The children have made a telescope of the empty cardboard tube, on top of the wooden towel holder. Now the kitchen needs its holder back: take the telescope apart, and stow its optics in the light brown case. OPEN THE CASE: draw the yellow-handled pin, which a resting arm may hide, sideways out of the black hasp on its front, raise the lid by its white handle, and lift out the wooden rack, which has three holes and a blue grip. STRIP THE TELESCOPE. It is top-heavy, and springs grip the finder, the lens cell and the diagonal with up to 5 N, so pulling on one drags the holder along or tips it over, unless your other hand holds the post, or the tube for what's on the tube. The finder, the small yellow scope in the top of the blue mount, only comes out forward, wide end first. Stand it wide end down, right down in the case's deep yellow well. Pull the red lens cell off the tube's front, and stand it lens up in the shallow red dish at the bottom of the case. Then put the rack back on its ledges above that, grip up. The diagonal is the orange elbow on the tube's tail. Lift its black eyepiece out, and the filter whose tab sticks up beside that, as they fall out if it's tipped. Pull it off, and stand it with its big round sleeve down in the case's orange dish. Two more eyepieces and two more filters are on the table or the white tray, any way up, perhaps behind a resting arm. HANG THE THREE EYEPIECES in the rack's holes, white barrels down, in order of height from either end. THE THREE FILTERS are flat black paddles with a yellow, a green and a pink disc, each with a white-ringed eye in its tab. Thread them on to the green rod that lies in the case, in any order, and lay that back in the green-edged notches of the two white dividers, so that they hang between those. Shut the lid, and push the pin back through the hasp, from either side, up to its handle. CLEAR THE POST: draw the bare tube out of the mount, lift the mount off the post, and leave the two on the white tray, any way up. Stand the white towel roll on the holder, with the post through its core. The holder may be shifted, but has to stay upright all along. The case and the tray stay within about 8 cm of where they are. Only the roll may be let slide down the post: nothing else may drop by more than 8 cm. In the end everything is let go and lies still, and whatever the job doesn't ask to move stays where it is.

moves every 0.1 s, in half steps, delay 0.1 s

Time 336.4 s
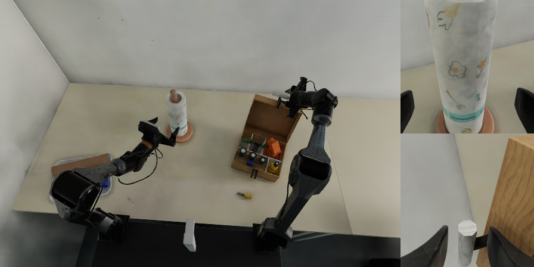C561 R596696407481575564472558423035 L469708380543529585589500455099

R500504506502500498495
R498506502
R498506502
R498506502
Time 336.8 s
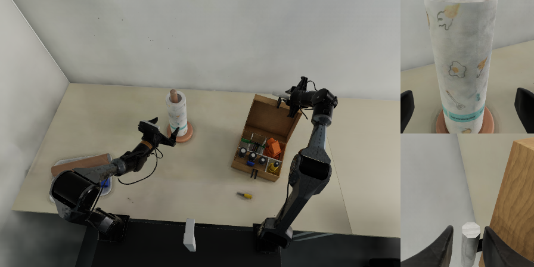C561 R597696408482574565471559424028 L469708380543529585589500455099

R498504500500500500472
R498502500500500500472
R500502500500500500485
R500502500500500500485
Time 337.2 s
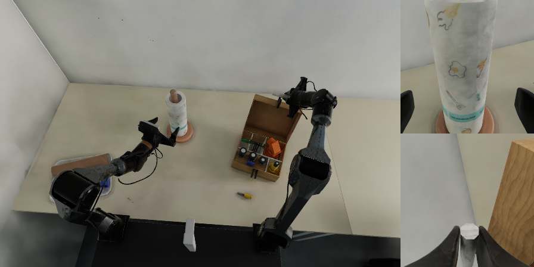C561 R597697408482574565471559424016 L469708380543529585589500455099

R500502500500500500485
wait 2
R493488480
R486476461
R476468437
R471466424
R476476439
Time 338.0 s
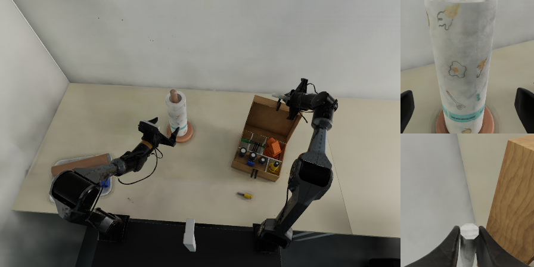C561 R594693402483573566472560425016 L469708380543529585589500455099

R474482435
R469484428
R474490437
R472496434494498502490
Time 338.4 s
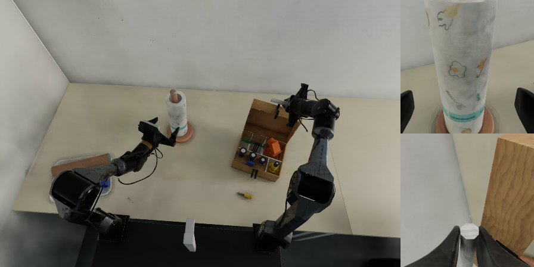C561 R590688392483573566472561426016 L469708380543529585589500455099

R469500428494498502490
R474502437494498502490
R474508433
R471514426
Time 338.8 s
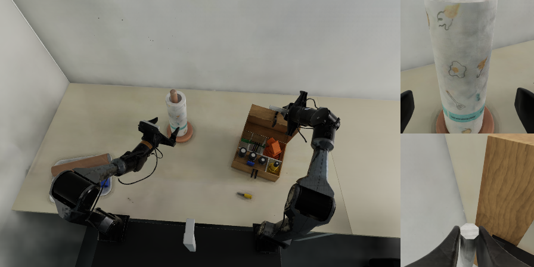C561 R587687382483573566472561426016 L469708380543529585589500455099

R474514437
R472522436494498504490
R472526430494498504490
R474526439494498502490
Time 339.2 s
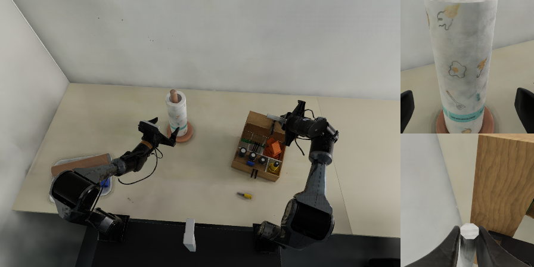C561 R583688371483573566472561426016 L469708380543529585589500455099

R472534438494498504490
R472540432494498504490
R476538441494498502490
R474544441494498504490
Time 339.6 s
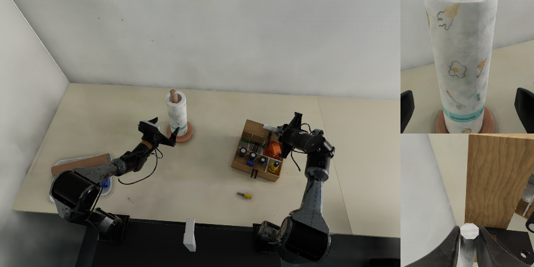C561 R579691361483573567472561426016 L469708380543529585589500455099

R472552438494498504490
R477548447494498504490
R477554447492498504490
R474562443492498504490
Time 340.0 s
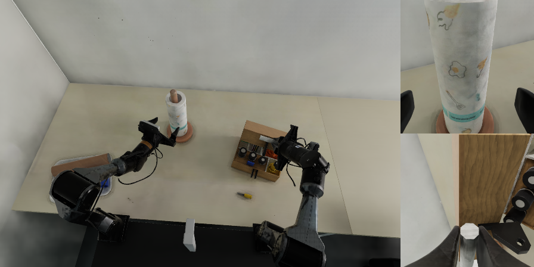C561 R575696352483572567472561426016 L469708380543529585589500455099

R479556453494498502490
R481562455494498502490
R481568455
R484556465
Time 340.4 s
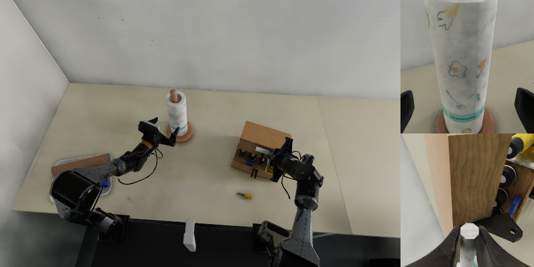C561 R572705344482574565472560425016 L469708380543529585589500455099

R486558469
R488554475
R491548479
R493540484
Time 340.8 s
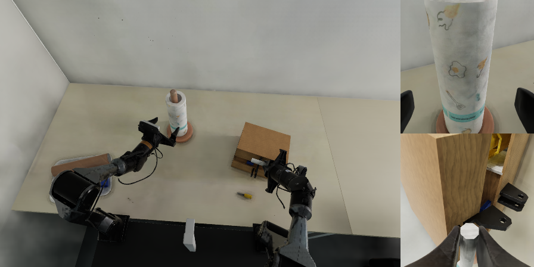C561 R570716337482575563471557423016 L469708380543529585589500455099

R495532490
R494526492
R494520494
R496514496
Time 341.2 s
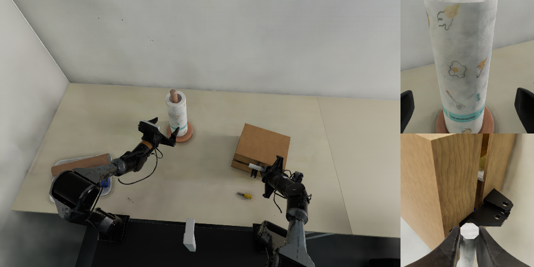C561 R569722335482575564472558424016 L469708380543529585589500455099

R496512496
R496512496
R496514496
R494518494
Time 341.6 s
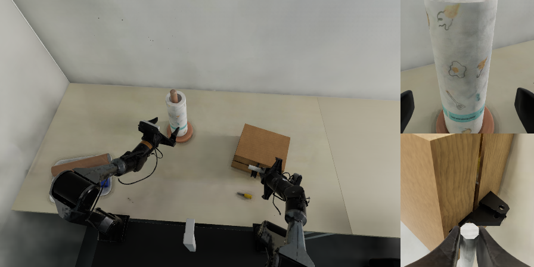C561 R568724334483574565472560425016 L469708380543529585589500455099

R494518494
R494512496
R496508498
R496504498
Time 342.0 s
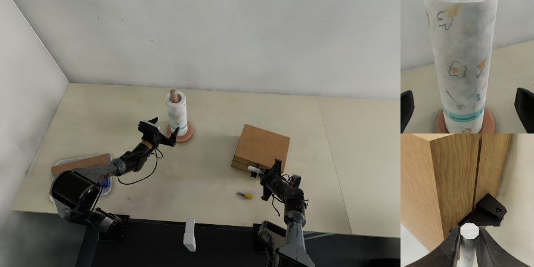C561 R568726334483573566472561426016 L469708380543529585589500455099

R496504498
R496502498
R496502498
R496502498
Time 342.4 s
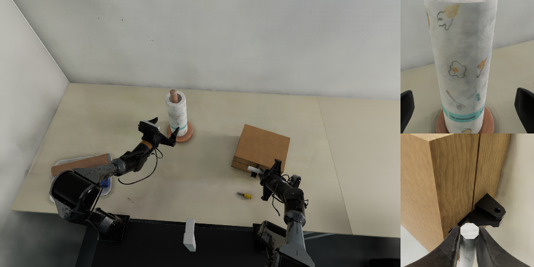C561 R568726334483573566472561425016 L469708380543529585589500455099

hold
hold
hold
R498498500500500502519
R498498500500500502519
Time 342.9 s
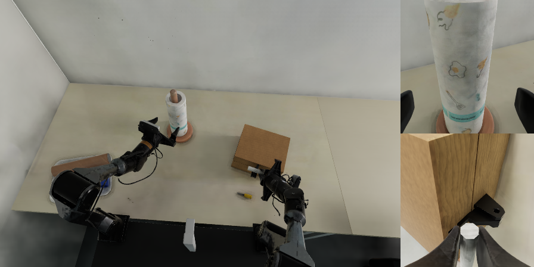C561 R568727334483573566472560425017 L469708380543529585589500455099

R498500500500500502515
hold
hold
hold
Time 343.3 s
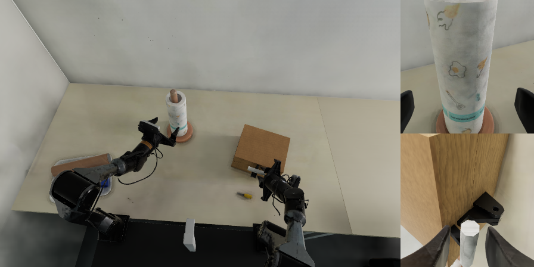C561 R568726334482573565472560425033 L469708380543529585589500455099

hold
R507476478498500500500
R509454455496500502500
R489462447483498511500
R465478448471494520500
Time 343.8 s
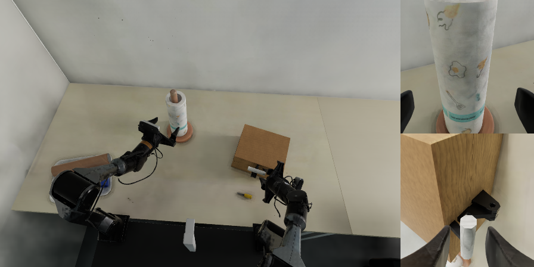C561 R569723330480574564470558424033 L469708380543529585589500455099

R457502457461496522500
R458514463459498521500
R476538467457498517500
R492558468455496513500
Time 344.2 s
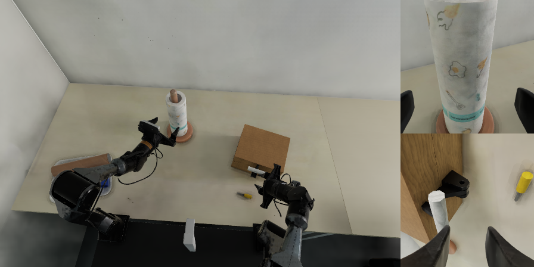C561 R562723323469582548466538414033 L469708380543529585589500455099

R504566470461494510500
R510560475468492508500
R511552477478492505500
R511546481482494503500
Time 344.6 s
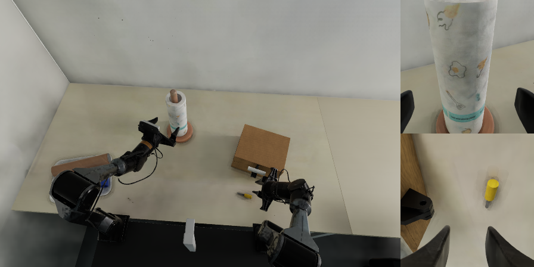C561 R562733319461588528466515407033 L469708380543529585589500455099

R511538483486494501500
R509530485490494501500
R507524486492496500500
R505522486492496500500
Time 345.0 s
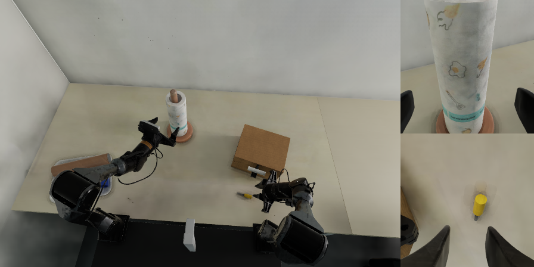C561 R563739317458589520468507405033 L469708380543529585589500455099

R503520486492496500500
R503520486492496500500
R503520484492496500500
R503516486494496500500
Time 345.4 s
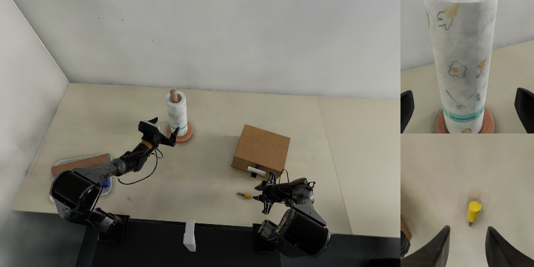C561 R563742315456589516469502405033 L469708380543529585589500455099

R503512490
R503508492
R502506494
R502504494
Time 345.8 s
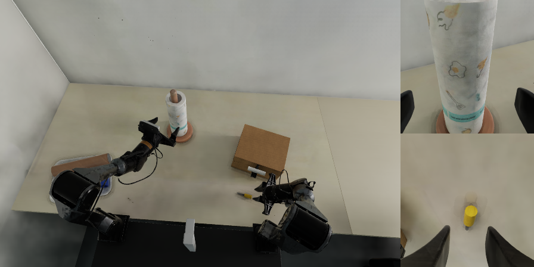C561 R563743314456588515470501405033 L469708380543529585589500455099

R502504494
R502504494
R500502496
hold
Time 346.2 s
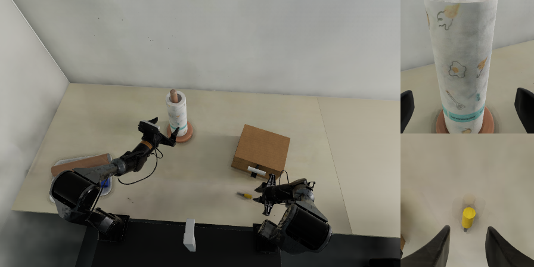C561 R564743314456589514471500404033 L469708380543529585589500455099

hold
hold
R488522505500506498500 L529504488492506502460
R477544509500510498500 L557506478486512503460
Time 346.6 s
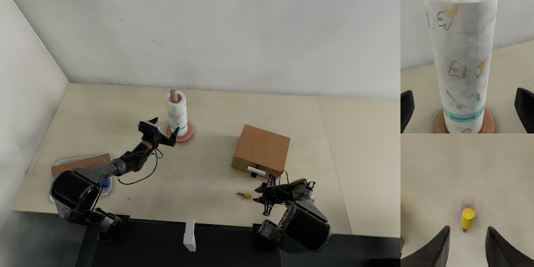C561 R563744313456589513471500404033 L470708380543529585589500455092

R479542511500510498500 L555508479488512503460
R483532513502508500500 L558506472486512505460
R487526513 L564508466484514505460
R485526511 L576510459482518505465
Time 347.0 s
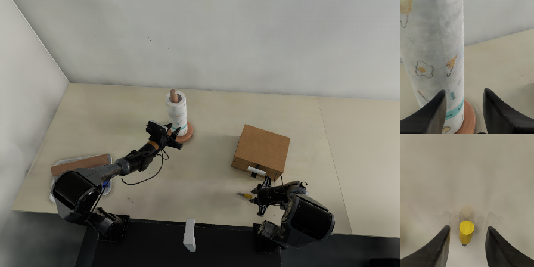C561 R560750314458590514467500406033 L479709377549536580586499448027

R489518509 L552506471488512503481
R494508506 L555504475488512503500
R498502504 L565506476486514505500
L580508471482518507500
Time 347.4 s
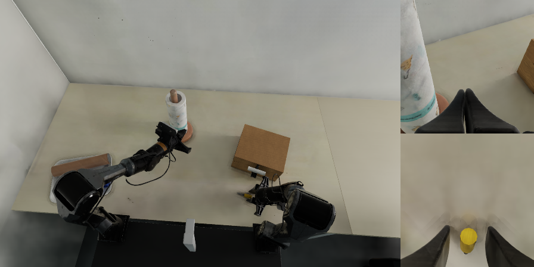C561 R559753315458590515467500406033 L489709372554542573581496442000

L557512478486512507500
R498500502500502500490 L559514484487512509500
R498500502500502500491 L568512490487514509500
R498500502500502500495 L583510489485518511500
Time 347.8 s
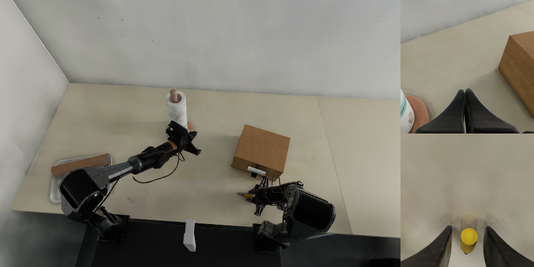C561 R559753315458590515467500406027 L500709369558548566576495436000

L560510490489512509500
L560510490489512509500
L570512492489514511500
L584510491487518513500
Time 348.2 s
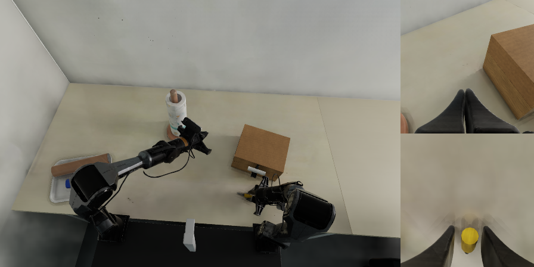C561 R559753315458590516466501406025 L511708369561553558571494430000

L560510490489514511500
L559512484489514511500
L567512480489516513500
L583512477487520515500
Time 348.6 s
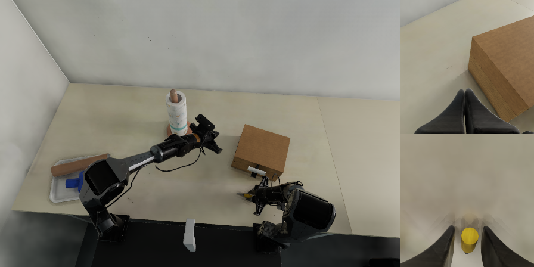C561 R559753315458590515466501406025 L523708368563559550566494425000

L557512480491514511500
R500498500500500500475 L555514475491514513500
R500500500500500500475 L562516470491516515500
R500500500500500500487 L578514463489520519500
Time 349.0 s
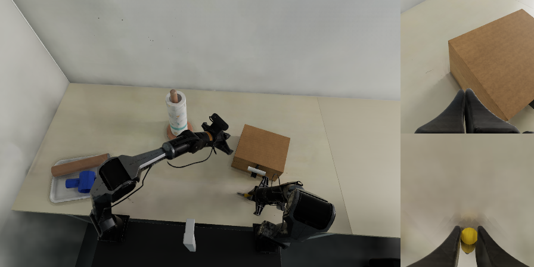C561 R559753315458590515466500406014 L534709366564565542559494420000

R500498500502500500487 L554514471491514515500
R500500500502500500487 L550518465491514519500
L556522460491514523500
L563524454491516525500
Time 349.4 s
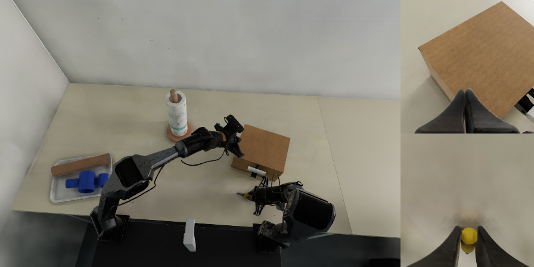C561 R559753315458590516465500406014 L545709361562571533552495415000

L551544455494512526500
L538566462494506526500
R510472495504498500490 L519570477495502520500
R518446493506498500490 L505564490497500512500
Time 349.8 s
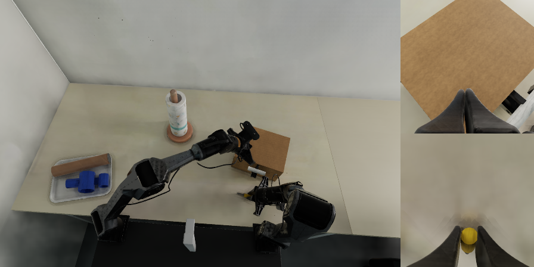C561 R559753315459589517466501406014 L554715355555579528546499411000

R542444493514498503490 L498544494
R562454500522496503490 L494530496
R559468506524494503490 L496520496
R553474517530492500490 L494516494
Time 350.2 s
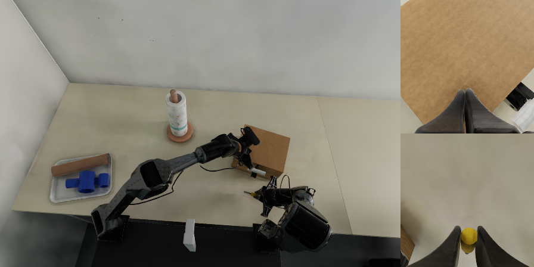C561 R566746315458587525464509407014 L553722354551582526546500411000

R552474523536492500490 L492512495
R548478531542492499490 L492510493
R545480539544492499490 L489512491
R530486530532494500490 L492512493
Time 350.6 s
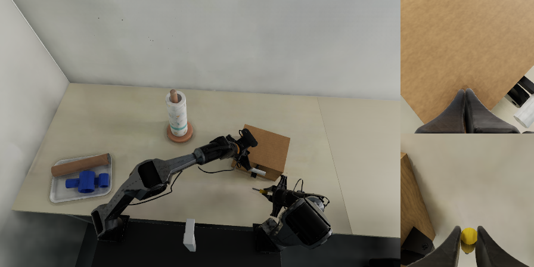C561 R574743318458581540467528410014 L552724353552581527546500411000

R522488533526496498490 L494512492
R518492533522498499490 L496512494
R518494535522498499490 L494512494
R518494531520498499490 L496512494
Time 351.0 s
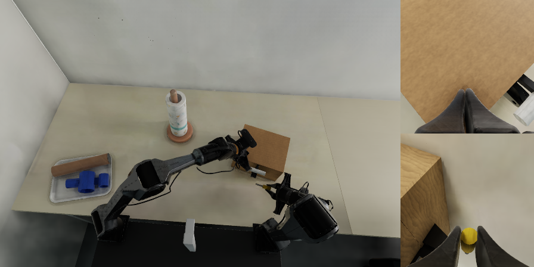C561 R577742322458575551470541414014 L551724353553581527546500411000

R516494525516500499490 L496512494
R511496523514500499490 L496510494
R509496523514500497490 L496510494
R507498524512500497490 L496510496
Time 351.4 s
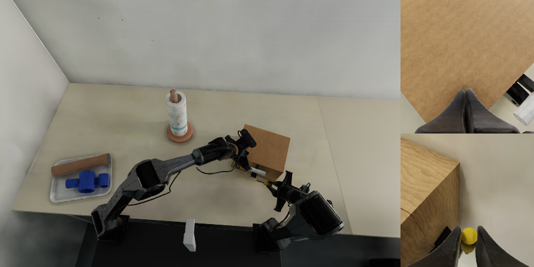C561 R579742326459572556471548417014 L551724353553580527546500411000

R507500522512500497490 L498510496
R505500516508500500490 L498508496
R500500508 L498508496
R498500504 L498508496
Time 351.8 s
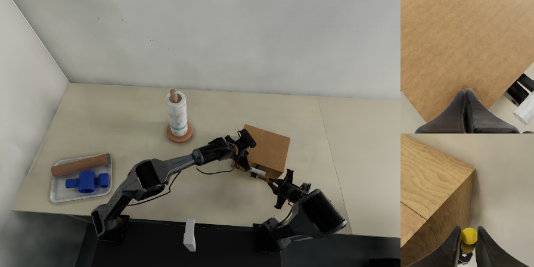C561 R581741329461569561471553421014 L551724353553580527546500411000

L498508496
L498508496
L498506498
L498506498
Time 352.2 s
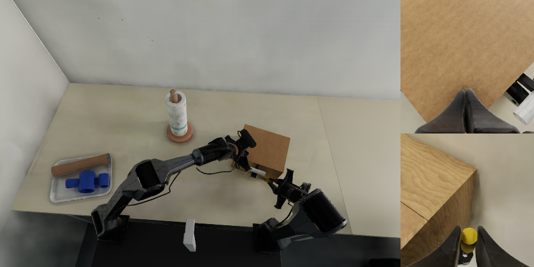C561 R581742329461569561471553421014 L551724353553580527546500411000

L498506498
L498506498
L498506498
L498506498
L498506498
L498504498
L498504498
L498504498
hold
R496496502
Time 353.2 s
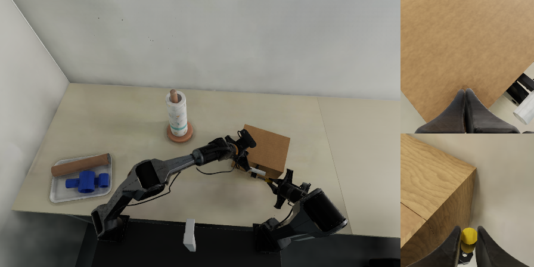C561 R580742329460569561471553421014 L551724353553580528546500411000

R490494503500502498490
R492494502
R496498500
R496500498
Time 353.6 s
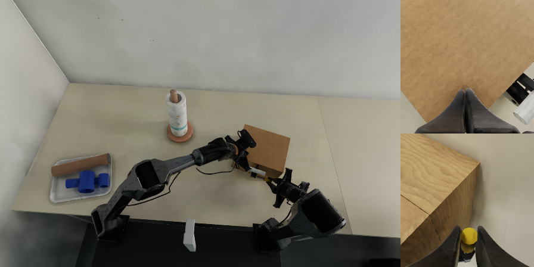C561 R579741330460568561471554421014 L551724353553580528546500411000

R496500498
R494502498
R496502498
R494502498
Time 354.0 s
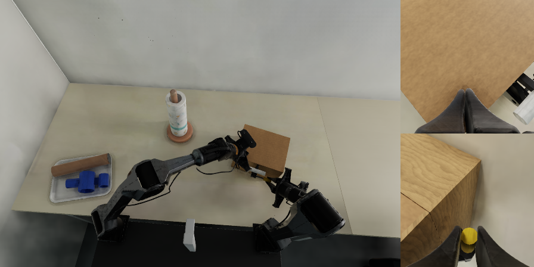C561 R578741330460568561471554421014 L551724353553580528546500411000

R492500500
R492500500
R494498502
R494500502
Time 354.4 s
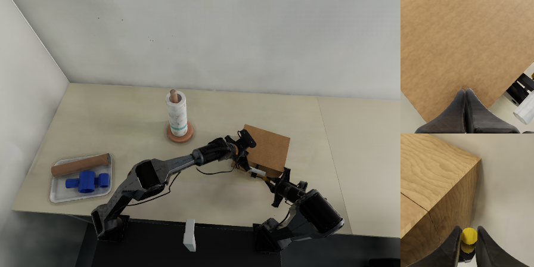C561 R578741331461569561472554421014 L551724353553580528546500411000

R494502504
R494502502
R496504500
R498504496
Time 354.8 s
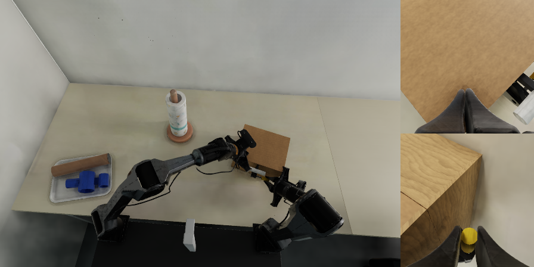C561 R577741331461569561472554421014 L551724353553580528546500411000

R496504494
R496502494
R496500494
R496498496
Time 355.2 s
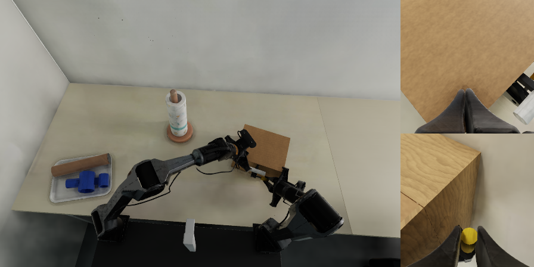C561 R576741331461569561471554421014 L551724353553580528546500411000

R496496496
R494498498
R494500500
R494500500
